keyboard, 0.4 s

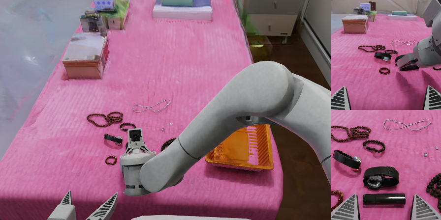R -101 771 592, -10 72 69, 99 0 14, 84. L -207 701 403, 7 39 92, 100 -3 -7, 119. Camera 805, -1 69 73, 100 2 0

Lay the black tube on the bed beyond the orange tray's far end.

R> f6 w5 z2
